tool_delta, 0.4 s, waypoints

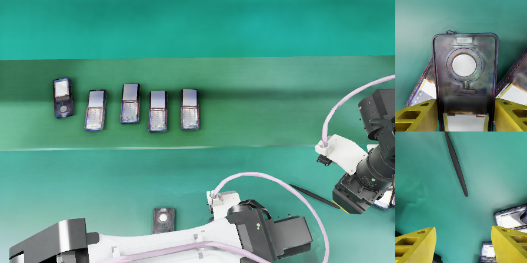R 301 642 197, 1 100 0, 70 0 72, 50. L 56 706 103, -7 98 18, 98 3 18, 46. Camera 763, 0 89 45, 100 0 0

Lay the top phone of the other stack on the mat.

R500500500500500500501 L529449498496500505484
